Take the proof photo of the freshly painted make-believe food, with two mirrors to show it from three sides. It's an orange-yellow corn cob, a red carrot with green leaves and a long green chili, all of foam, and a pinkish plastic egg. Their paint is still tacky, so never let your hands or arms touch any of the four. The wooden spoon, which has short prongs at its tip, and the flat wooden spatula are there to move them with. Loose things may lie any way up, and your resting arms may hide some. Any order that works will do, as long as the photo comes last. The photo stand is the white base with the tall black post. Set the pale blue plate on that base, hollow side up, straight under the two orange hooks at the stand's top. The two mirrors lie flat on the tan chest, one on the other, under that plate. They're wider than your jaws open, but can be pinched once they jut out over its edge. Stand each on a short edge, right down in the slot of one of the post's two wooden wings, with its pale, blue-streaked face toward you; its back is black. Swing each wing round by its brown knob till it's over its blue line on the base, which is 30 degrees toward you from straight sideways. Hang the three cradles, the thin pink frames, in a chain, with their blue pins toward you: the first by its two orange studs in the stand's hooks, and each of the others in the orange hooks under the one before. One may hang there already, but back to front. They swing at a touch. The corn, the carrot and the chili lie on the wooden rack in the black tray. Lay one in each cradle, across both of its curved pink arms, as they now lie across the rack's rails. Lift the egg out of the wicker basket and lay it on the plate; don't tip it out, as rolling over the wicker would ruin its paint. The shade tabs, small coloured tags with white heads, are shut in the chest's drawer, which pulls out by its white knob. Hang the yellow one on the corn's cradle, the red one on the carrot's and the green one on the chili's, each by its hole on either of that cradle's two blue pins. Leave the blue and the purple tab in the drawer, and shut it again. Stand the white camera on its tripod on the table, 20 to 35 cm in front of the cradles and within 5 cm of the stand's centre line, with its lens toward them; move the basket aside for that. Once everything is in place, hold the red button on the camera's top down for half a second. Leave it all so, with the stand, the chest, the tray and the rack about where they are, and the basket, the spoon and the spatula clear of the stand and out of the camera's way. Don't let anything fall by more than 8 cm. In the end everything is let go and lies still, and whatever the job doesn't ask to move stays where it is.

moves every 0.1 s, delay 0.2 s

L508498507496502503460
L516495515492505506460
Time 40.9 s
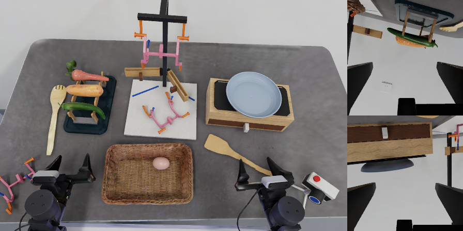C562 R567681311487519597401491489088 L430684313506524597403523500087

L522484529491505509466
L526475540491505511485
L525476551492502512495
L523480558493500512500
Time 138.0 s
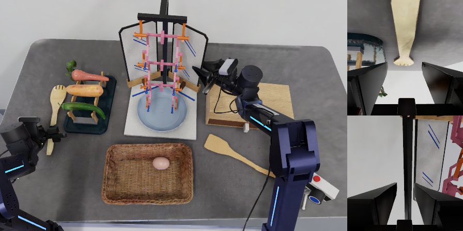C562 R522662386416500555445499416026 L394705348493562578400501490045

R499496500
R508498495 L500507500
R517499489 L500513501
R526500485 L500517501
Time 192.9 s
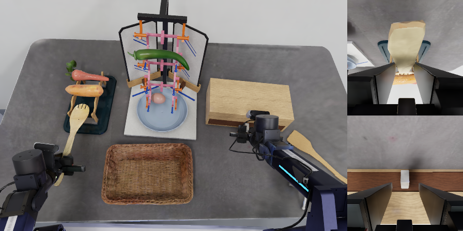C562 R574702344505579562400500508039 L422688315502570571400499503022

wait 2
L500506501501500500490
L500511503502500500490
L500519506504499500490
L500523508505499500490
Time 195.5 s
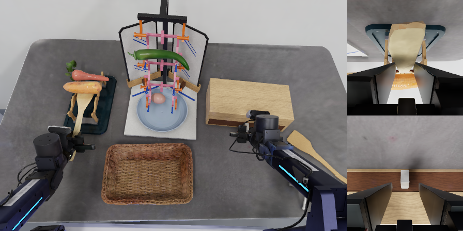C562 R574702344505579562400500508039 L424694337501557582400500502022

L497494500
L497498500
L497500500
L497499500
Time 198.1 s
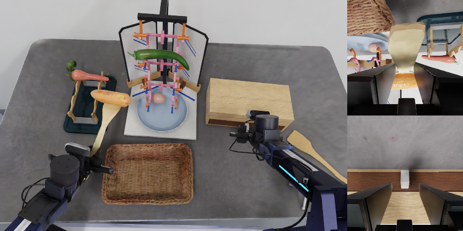C562 R574702344505579562400500508039 L449683317518555582402499522022

L530501484499494500490
L530503485500493500490
L530504486500492500490
L530504487501491500490
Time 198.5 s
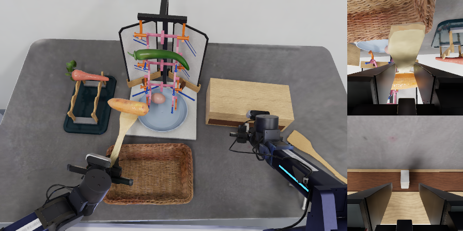C562 R574702344505579562400500508039 L464683310517556581402499521022

L530504488501490500490
L530505489501490500490
L527506491501491501490
L524506492502491501490
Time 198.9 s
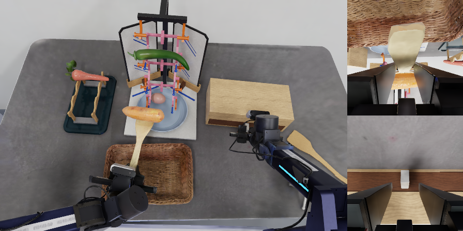C562 R574702344505579562400500508039 L479685304512557581401501514022

L517505495502492502490
L513504496502493502490
L507502498503495503490
L503501499503496503490
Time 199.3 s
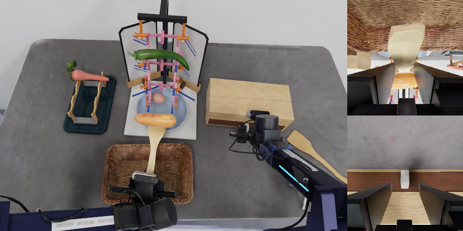C562 R574702344505579562400500508039 L490688301507558581400502507022

L497499501503497504490
L494498502503498504490
L493498502503498504490
L493498502503498504490
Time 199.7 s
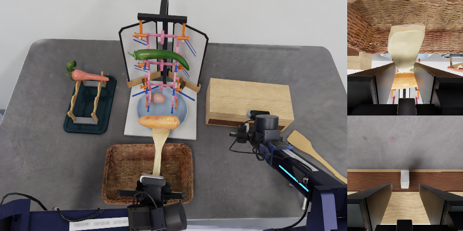C562 R574702344505579562400500508039 L492688300505558581400502505022

L492498502503499504490
L492498503503499504490
L494499502502499503490
L496500501
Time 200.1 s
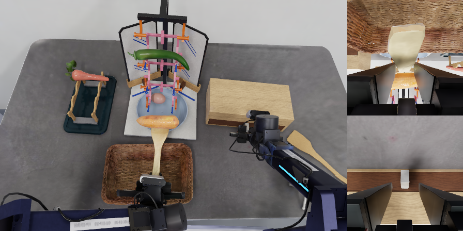C562 R574702344505579562400500508039 L492688300504557582400501504022

L498500501
hold
hold
hold
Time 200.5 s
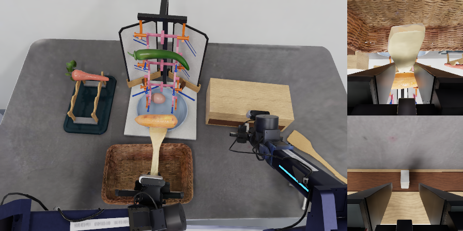C562 R574702344505579562400500508039 L491688301502556583400499503022

hold
L501500505
L501500511
L504500517
L506501519
L507502519499502500490
L508502520499503500490
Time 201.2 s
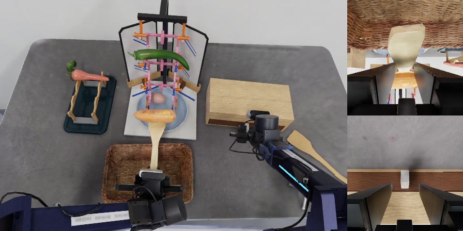C562 R574702344505579562400500508039 L490687306500555584400499501022

L509501519499503500490
L509501518498503499490
L509502516498503499490
L508502515498503498490
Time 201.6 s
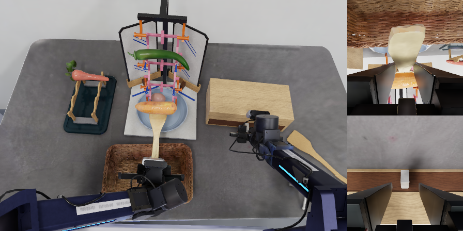C562 R574702344505579562400500508039 L491688315499555584400497501022

L508503512498503498490
L508503511498502498490
L508504509497502498490
L507504509497502498490
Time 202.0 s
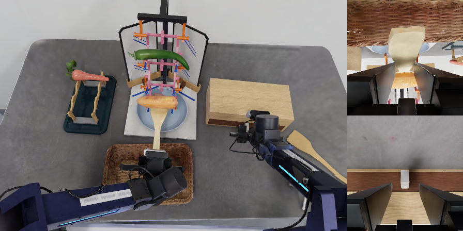C562 R574702344505579562400500508039 L492689320500556583400496502022

L507503507496503498490
L507502506494503498490
L507501504493502498490
L505503502493502499490
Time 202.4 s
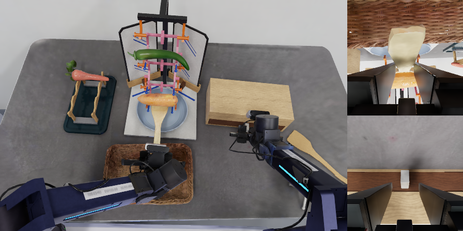C562 R574702344505579562400500508039 L492690323500558581400497502022

L505506501493502499490
L505508501493502498490
L506509500494502498490
L506509499494502498490
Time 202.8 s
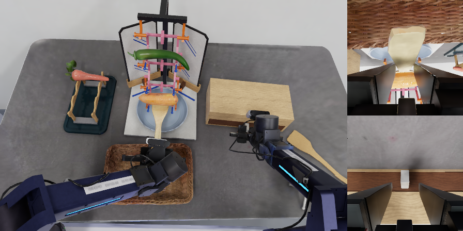C562 R574702344505579562400500508039 L492691325499563578400496502022

L506506498495502498490
L505503498497502497490
L506502498498502497490
L506502498498502497490
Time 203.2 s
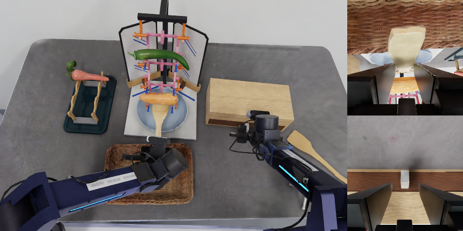C562 R574702344505579562400500508039 L492692325499566575400496503022

L506502498498502497490
L505502498498502497490
L504502499
L502501499
hold
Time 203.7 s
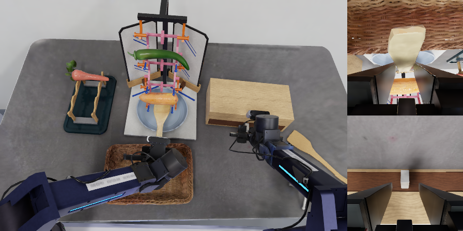C562 R574702344505579562400500508039 L493693325501567574400498504022

hold
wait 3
L499500489
L499500477
L498500469
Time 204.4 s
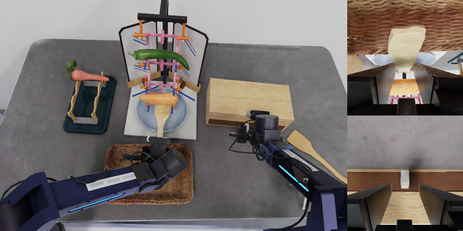C562 R574702344505579562400500508039 L494693324503567574400499505022

L495499469
L494495469501497502490
L493491468502497502490
L492482464501498501490
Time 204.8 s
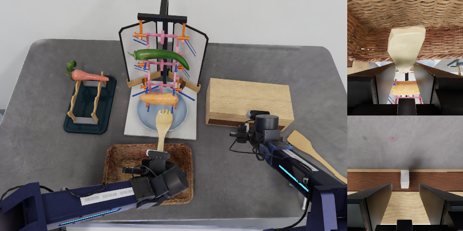C562 R574702344505579562400500508039 L494693311504568573400499506022

L491473463
L473470476495494492490
L454473491490491484490
L439480503488491477490
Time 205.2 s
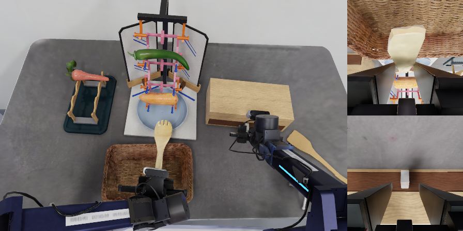C562 R574702344505579562400500508039 L491684298506570572400504505022

L435489507487495475490
L436495513494499481490
L440497517501503488490
L443500524506506502490
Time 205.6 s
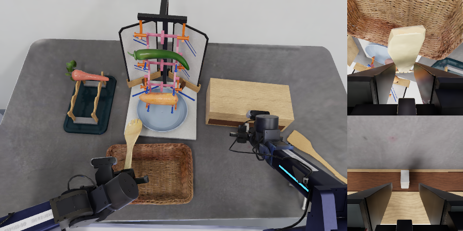C562 R574702344505579562400500508039 L465678302521574563407535489022

L445500530509508512490
L447499537508509520490
L448496540507509523490
L454495542505510523490
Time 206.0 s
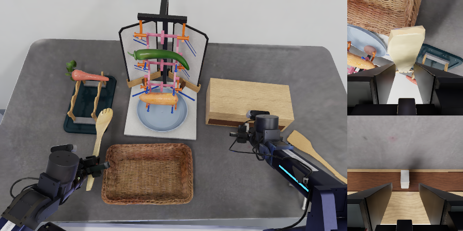C562 R574702344505579562400500508039 L441680313514572567404527491022

L458493542505510521490
L472503535505508515490
L484513528506506509490
L496519519506504504490
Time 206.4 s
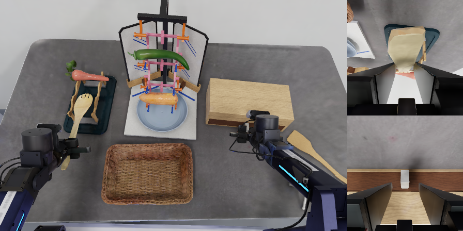C562 R574702344505579562400500508039 L426680325502573568400505498022

L500518515506503501490
L502507510506502500490
L502498507504502500490
L502495504503501500490
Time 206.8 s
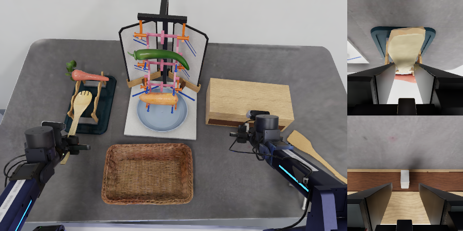C562 R574702344505579562400500508039 L423689331500570571400499501022

L502496503
L502496503
L502496502
L502497502
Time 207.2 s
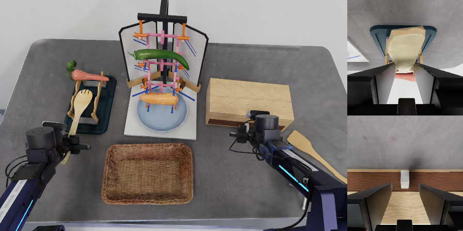C562 R574702344505579562400500508039 L423689332500569572400499501022

L502498502
hold
hold
hold
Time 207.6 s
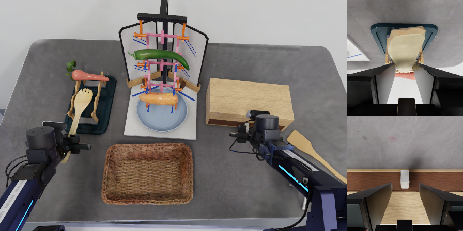C562 R574702344505579562400500508039 L423688332500568573400499501022

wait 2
L500505501501500500490
L501511503503500500490
L501520505504500500490
L501525507505500500490
L501524511507500500490
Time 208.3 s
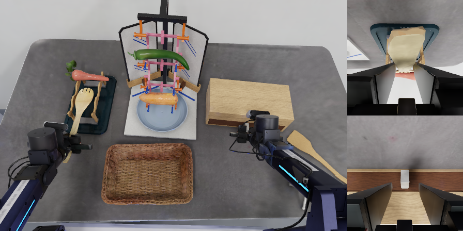C562 R574702344505579562400500508039 L424692333501566575400499502022

L501522515508499500490
L501513522507499500490
L500507527505499500490
L499501529504499500490
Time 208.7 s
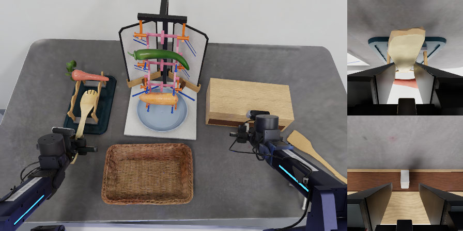C562 R574702344505579562400500508039 L425701337502562578400499503022

L499500530504499500490
L499501527
L499502526
L499500518501498500490
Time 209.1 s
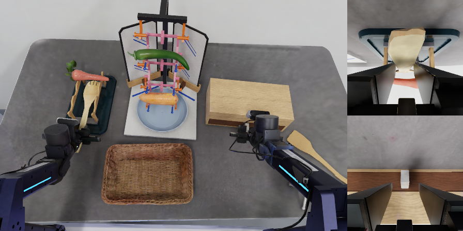C562 R574702344505579562400500508039 L425702348502559581400499503022

L498498511502498500490
L498495504
L498493501
L498492499501499501490
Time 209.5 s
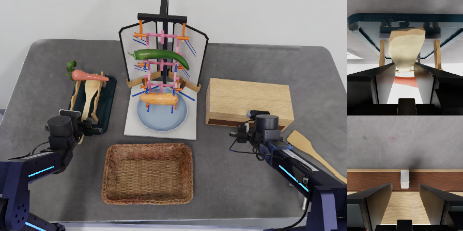C562 R574702344505579562400500508039 L426701355502557582400500503022

L498494498
L498493498
L497492498500499500490
L497489498
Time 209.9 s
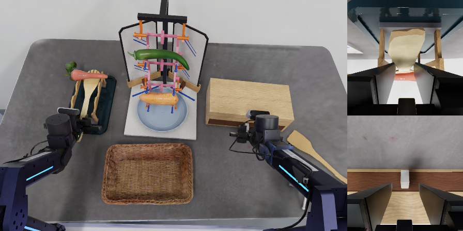C562 R574702344505579562400500508039 L426697355502555583400500503022

L498487498
L498488498500499501490
L498491497
L498497497
